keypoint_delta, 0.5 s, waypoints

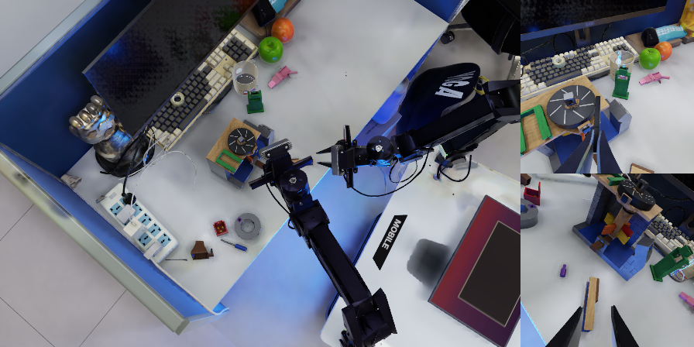R 170 1215 387, -90 42 10, -9 -40 91, 24. L 23 1123 373, -38 40 83, 91 1 41, 5. Camera 1332, 0 96 27, 100 0 0

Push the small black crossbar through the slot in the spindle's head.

R451557452481443567521451574 L488527531446524458461525451
